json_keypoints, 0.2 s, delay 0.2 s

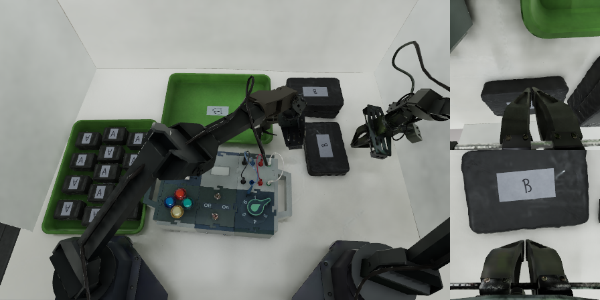R 355 -368 58, 2 25 -97, 100 -7 1, 0. L 376 -205 63, -2 -36 -93, 100 -8 1, 0. Camera -3 0 746, 44 3 -90, 1 -100 -2
{"right": {"points": [352.4, -398.2, 174.5, 345.3, -367.3, 58.3, 365.2, -368.8, 58.4]}, "left": {"points": [378.9, -161.8, 174.6, 386.1, -205.4, 62.6, 366.1, -203.8, 62.5]}}

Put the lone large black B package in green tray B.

{"right": {"points": [347.5, -400.9, 144.3, 343.8, -362.2, 30.3, 363.7, -363.9, 30.8]}, "left": {"points": [373.6, -170.9, 144.5, 380.4, -214.2, 32.4, 360.5, -212.4, 32.3]}}
